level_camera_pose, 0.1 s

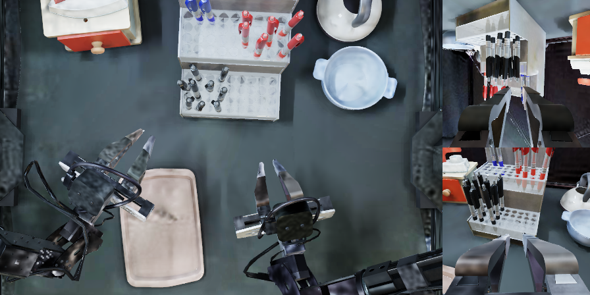R 83 698 -17, -20 36 91, 98 1 21, 15. L -117 686 29, 53 28 80, -83 1 55, 12. Camera 852, 1 100 2, 100 -1 0
R521675246480536591598501521015 L471671257553528580417501555012

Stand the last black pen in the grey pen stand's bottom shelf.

R521675246480536591598501521014 L470672258552530580416500554011
